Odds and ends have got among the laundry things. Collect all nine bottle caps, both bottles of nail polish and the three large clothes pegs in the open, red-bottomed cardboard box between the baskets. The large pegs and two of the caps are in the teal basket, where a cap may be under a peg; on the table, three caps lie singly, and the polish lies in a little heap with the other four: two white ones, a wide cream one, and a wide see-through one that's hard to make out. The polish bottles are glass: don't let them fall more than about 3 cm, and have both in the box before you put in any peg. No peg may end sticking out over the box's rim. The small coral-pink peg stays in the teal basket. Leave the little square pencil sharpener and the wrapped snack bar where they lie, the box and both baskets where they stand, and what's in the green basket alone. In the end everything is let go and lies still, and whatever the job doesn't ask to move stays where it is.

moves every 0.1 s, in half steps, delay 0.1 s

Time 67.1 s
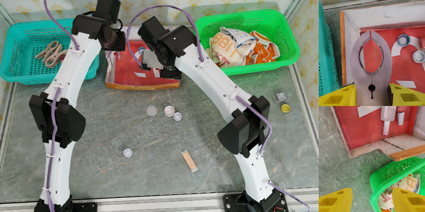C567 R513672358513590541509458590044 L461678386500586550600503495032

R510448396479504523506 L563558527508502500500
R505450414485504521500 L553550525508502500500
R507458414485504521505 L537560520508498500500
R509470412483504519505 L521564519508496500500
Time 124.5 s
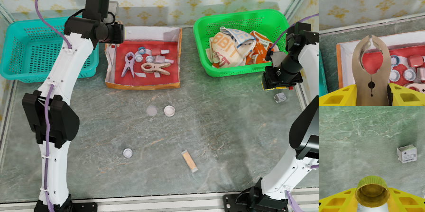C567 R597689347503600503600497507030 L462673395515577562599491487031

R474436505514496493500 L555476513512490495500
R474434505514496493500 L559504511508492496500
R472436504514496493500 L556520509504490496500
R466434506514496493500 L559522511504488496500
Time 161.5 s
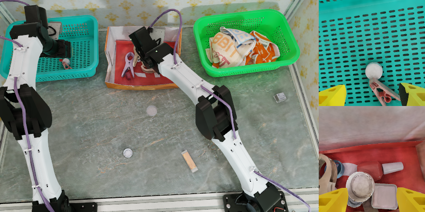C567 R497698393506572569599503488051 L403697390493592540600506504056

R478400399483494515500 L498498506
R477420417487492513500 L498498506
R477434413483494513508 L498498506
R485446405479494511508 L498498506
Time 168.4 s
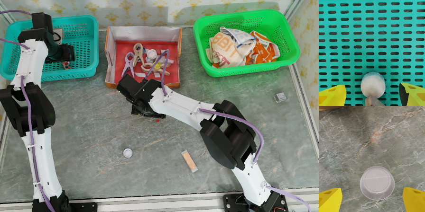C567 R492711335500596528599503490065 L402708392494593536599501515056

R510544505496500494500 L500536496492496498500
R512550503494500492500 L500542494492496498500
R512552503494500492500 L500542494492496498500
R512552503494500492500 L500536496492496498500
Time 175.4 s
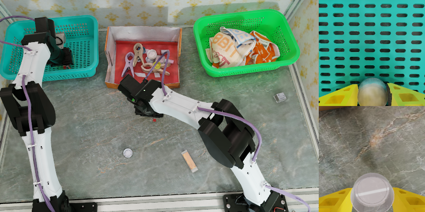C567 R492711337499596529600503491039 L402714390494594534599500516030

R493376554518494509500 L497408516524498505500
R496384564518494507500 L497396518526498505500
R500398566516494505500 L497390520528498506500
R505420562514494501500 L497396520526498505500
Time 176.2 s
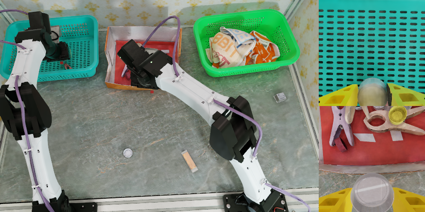C567 R488689356488590542599514497039 L402704391493591541598499518030

R501472592524492499500 L499390512520498507500
R499474596526492501500 L499386510518496507500
R492488602526492501500 L502384504516496507500
R490500604528492502500 L506384500516496507500
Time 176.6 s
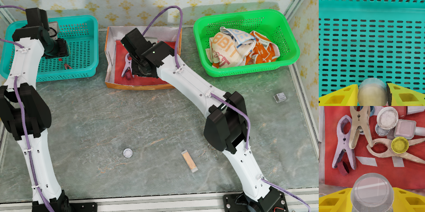C567 R488689367487587547599514501039 L402700392493590544598499519030

R489502584524494499500 L506400494512498507500
R493516560520492499500 L519404489510498507500
R492524544520492499500 L531398490510500507500
R494536532512492495500 L545394490510502507500
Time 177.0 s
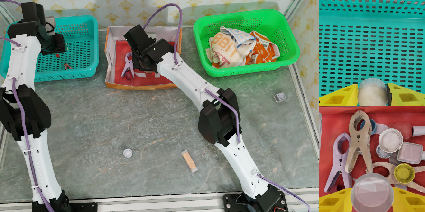C567 R487695378485584552599513507039 L402693393491589545598499520030

R497544526506494492500 L555390489510504507500
R496528528504498494500 L557396487510504507500
R499524524502500494500 L555406481508504506500
R503504520 L553412479508504506500
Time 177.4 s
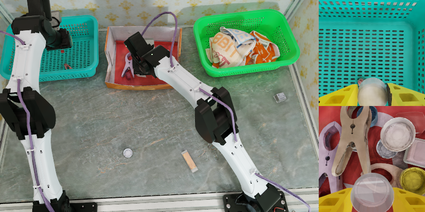C567 R486705379487586550599509510039 L410686393492588546599500517030

R507494512 L553410479512504507500
R510494509502502496514 L553406481514504507500
R510494509502502496513 L555410481514504505500
R509472511508502500509 L555420483512504505500
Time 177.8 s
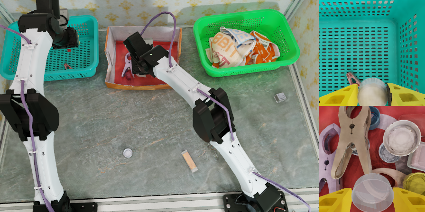C567 R485706380487586550599509510047 L418681391493588547599500514030

R507448512512502503500 L555434481508502504500
R508418508514498505500 L551444479506502506500
R503378510520496507500 L547442479506502506500
R504354508522494509500 L539438480508502506500
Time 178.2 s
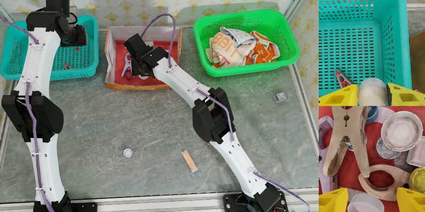C567 R486708379488587549599507511052 L427678390495588548599500511030

R520342493518490507500 L537434480510502505500
R535344478514488503500 L539430480510502505500
R539368474510488501500 L535428482510502505500
R550388467506486500500 L541432480510502505500
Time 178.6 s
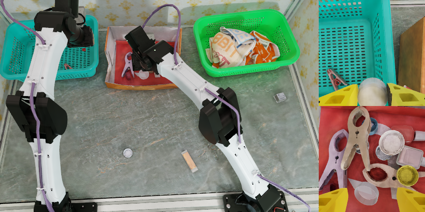C567 R487696378486584552599508515052 L432678389495588548600501509030

R560410459502484498500 L545432480510504505500
R550428465502488500500 L535438482510502505500
R550420467504486502500 L539436482512502505500
R550418463506484502500 L541432484514502505500
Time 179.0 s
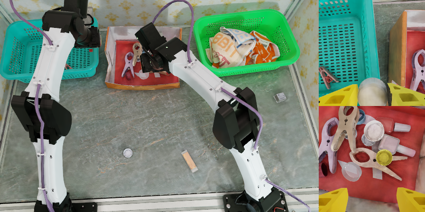C567 R497688372487587548598503521052 L439677387496588547600501506030

R550424463506484502500 L537432484514502505500
R554422463508484504500 L557434479514504505500
R558424463508482504500 L571438476514506505500
R556430461508482504500 L576440474514508503500
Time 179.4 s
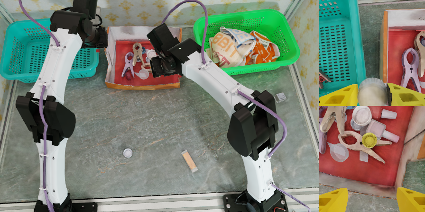C567 R505685366488589544597501526052 L445675387497588548600502504030

R556432463510484507500 L582452474512508503500
R554438461512484507500 L579460480512506503500
R558442459510484507500 L579468482512506503500
R539444474512486509500 L559468487512504503500
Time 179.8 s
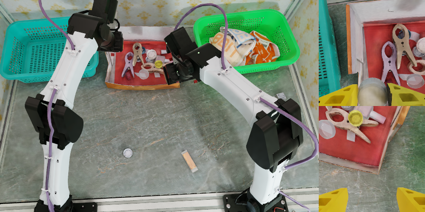C567 R518683356488591540595499532052 L460675382500588548600502497030

R541448476512486509500 L542496492510500505500
R546458468512488509500 L526520499508496506500
R560464457510488507500 L522538501506494506500
R542458472512490507500 L520506507512496503500
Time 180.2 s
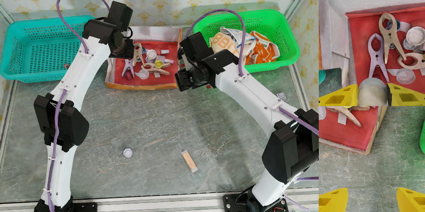C567 R526682351486592538593499536052 L467680380499589545600504494030

R529462484516490509500 L517510513512496503500
R523478485514490509500 L511526515508494504500
R531494478512492509500 L505548512502494506500
R525484487512494509500 L505546510500494508500
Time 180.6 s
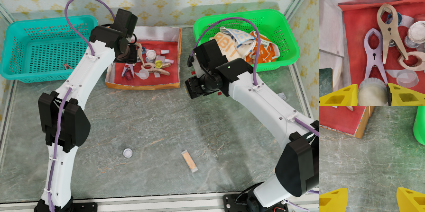C567 R534683346486592537592498539052 L468687379497590543600505496030

R508468500516496509500 L506568506493494510500
R493456512517496511500 L506582504487496513500
R489458511517496511500 L506580504485496513500
R492460508516496509500 L506566500487498511500
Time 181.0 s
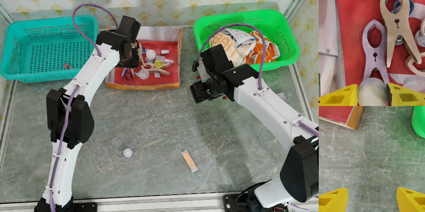C567 R538686343486592536592498540052 L468699380494592538600508498030

R492460506514496509500 L501550490485498511500
R494458506514498509500 L501522488491500510500
R494458506514498509500 L502506492496500508500
R494458506514498509500 L501502490498500508514
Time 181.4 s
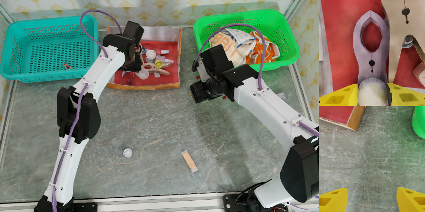C567 R538687343486592536592498540052 L469707381492594533600509498030

R494458506514498509500 L501500490498500508513
R494458506514498509500 L501500490498500508509
R494458506514498509500 L501500490498500508500
R494464506512498509500 L501500490498500508500
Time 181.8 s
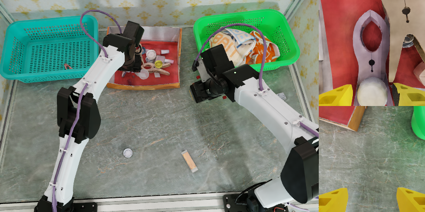C567 R538686343486592537591498540052 L469708381492594533600509499042

R494478506508498506500 L501500490498500508500
R496494504 L502480496502500506500
L504460500508500502500
L502434500510502499500
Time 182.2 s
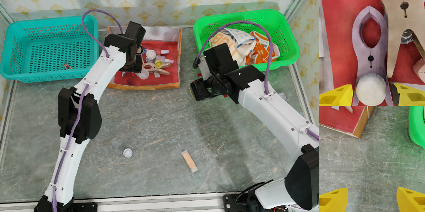C567 R537681344482589541591499541052 L469707380490594532599512498042

L500412498510504497500
L500406498510504497500
L503390478508508496500
L502386456502512498500
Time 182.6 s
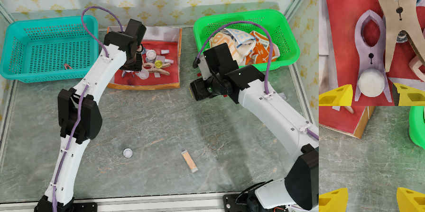C567 R536681344482589541591500541052 L469703379489594533599512498042

L503404454500512498500
L503418438498516498500
L504438424494520498500
L505452408490524497500
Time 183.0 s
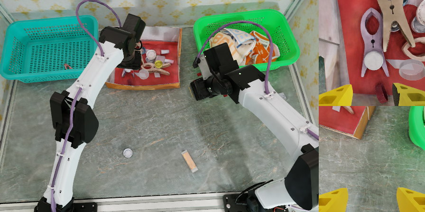C567 R536681344481589542591500541052 L469694373489594531599513495042

L513446411494526494500
L516446431498524492500
L518450435499526490505
L518458431497526490505
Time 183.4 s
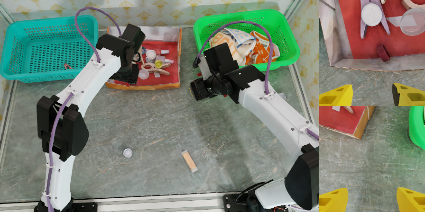C567 R536681344481589542591500541052 L468691358488597523598515486043

L514466419495528490500
L517466415495530490507
L519466413495530488507
L519468413495532488500
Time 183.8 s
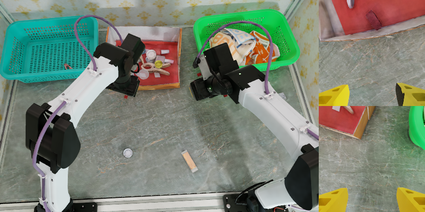C567 R536681344481589542591500541052 L468690345489598516596515475051

L517472437497526488500
L518476435497526488500
L516482429495528488500
L513484409491530487500
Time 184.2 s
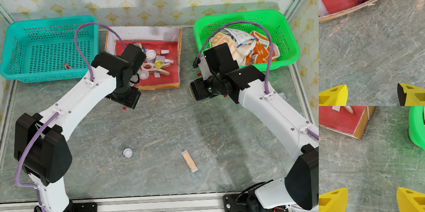C567 R537681344481589542591500541052 L469689336491599513593513465052

L516480429495526488500
L516480429497528486500
L512486421495530488500
L509492404491532489500
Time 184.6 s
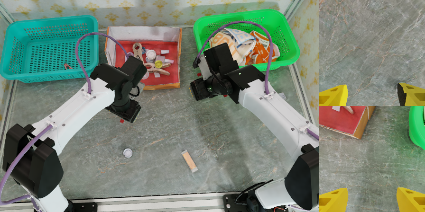C567 R537681344481589542591500541052 L469689323493599508588510454052

L514486427495528488500
L512490427495528488500
L508494422493528488500
L509498416491530489500
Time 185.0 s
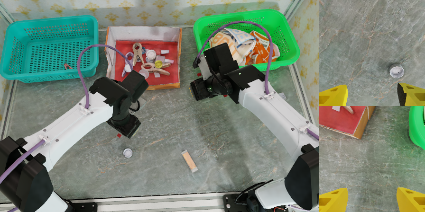C567 R537681344481589542591500541052 L470690311493600504582508443052

L512496427493528488500
L511492449497522488500
L506502460497516488500
L506508470499514488500
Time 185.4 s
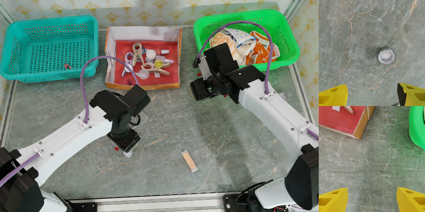C567 R537681344481589542591500541052 L470691302493600501575506434052

L508514470499512488500
L511512477499512488500
L515506481501512486500
L515504483501512484500
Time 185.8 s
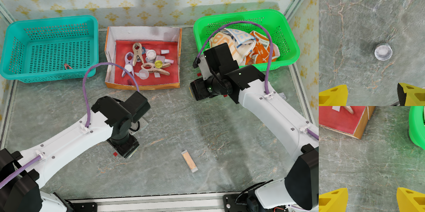C567 R537681344481589542591500541052 L469694299492600499573505432052

L513504481501510486500
L511504481501510486500
L513500483501510486500
L511496487501508486500
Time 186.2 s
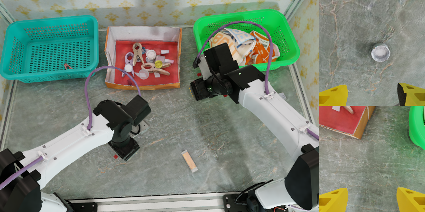C567 R537681344481589542591500541052 L470697297492600499572505431052

L513492489501508486500
L511492491501506486500
L511492489501506486500
L509492488501506486500
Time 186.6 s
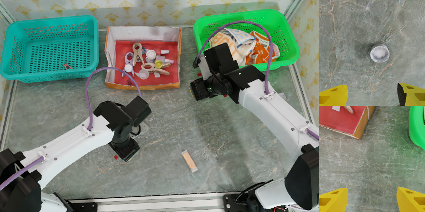C567 R537681344481589542591500541052 L470697297492600499571505430052

L509490488501506486500
L511490489501506486500
L511490489501506486500
L509490488501506488500
L509490488501506488500
L509490488501506488500
L509490488501506488500
L509490488501506488500
L509490488501506488500
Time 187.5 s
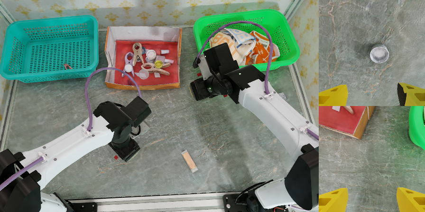C567 R537681344481589542591500541052 L470697297493600499571504430052

L509490490501506488500
L506496494498504492500
L504500498
L502504498
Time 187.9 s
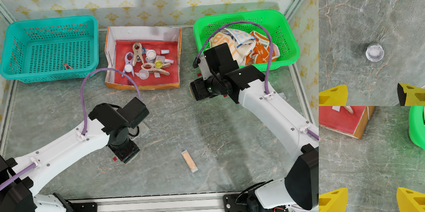C567 R537681344481589542591500541052 L471696295497600500570502429052

hold
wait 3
L504526502
L506548504
L508562504
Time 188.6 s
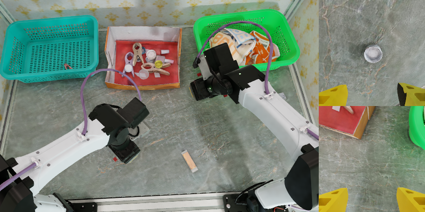C567 R537681344481589542591500541052 L471697295499600500569501428052

L510568507
L512562509
L512554509
L512546509
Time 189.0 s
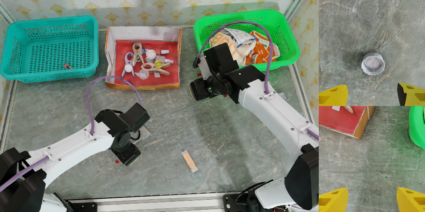C567 R537681344481589542591500541052 L471705295498600499569500428052

L510542505
L506538502
L504534502
L504526502
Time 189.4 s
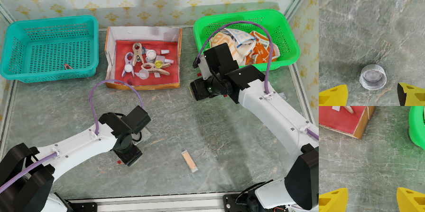C567 R537681344481589542591500541052 L472711296499600500569500428052

L502526500
L500528498
L498526496
L500528498
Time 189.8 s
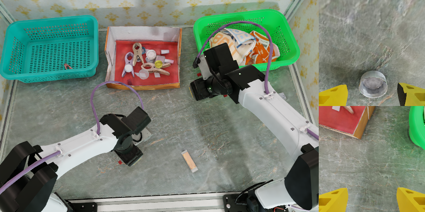C567 R537681344481589542591500541052 L472713296500600501569500428052

L500528498
L500528498
L498522496
L500516498
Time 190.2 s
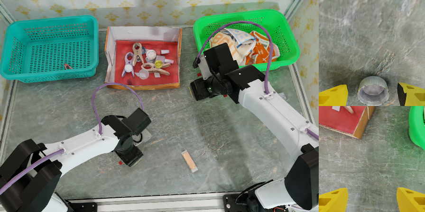C567 R537681344481589542591500541052 L472715296500600500569500428052

L498514496
L498514496
L498514496
L498514496
L498514496
L498514496
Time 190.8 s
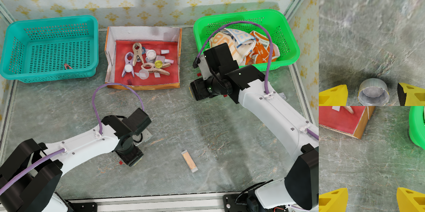C567 R537681344481589542591500541052 L473715296500600501569501428052

L498512496
L498508496
L498508496
L498508496498500502471
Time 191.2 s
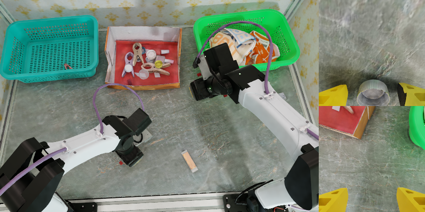C567 R537681344481589542591500541052 L472716296499600500569500428052

L498508496498500502471
L498508498498500502484
L496508498498500504494
L496508498498500504494
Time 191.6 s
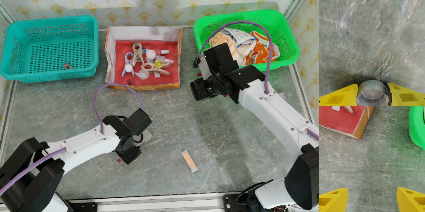C567 R537681344481589542591500541052 L473716296500600500569500428030

L496508498498500504494
L496506498498500502504
L496508498
L496506498
L496506498
L496508498
L496508498
L496490498
L496472498
L499438516502494500500
L504404534504486498500
L509400561506480496500
L504412572508474494500
L494432574504470496500
